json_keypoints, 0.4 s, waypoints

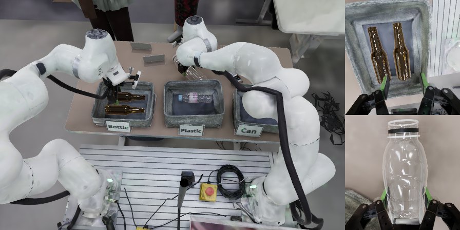R 600 -23 29, -1 0 -100, 67 -74 -1, 70. L 347 306 153, -11 0 -99, -99 1 11, 66. Camera -178 29 1046, 44 2 -90, 4 -100 0
{"right": {"points": [600.6, -24.0, 149.0, 569.5, 10.1, 29.4, 630.0, -57.1, 28.7]}, "left": {"points": [359.3, 305.9, 272.3, 304.1, 306.8, 157.5, 389.3, 306.1, 148.5]}}

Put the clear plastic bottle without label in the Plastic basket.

{"right": {"points": [597.1, -32.1, 258.4, 569.0, -6.2, 139.4, 618.9, -55.1, 137.5]}, "left": {"points": [359.3, 305.9, 272.3, 304.1, 306.7, 157.5, 389.2, 306.0, 148.4]}}
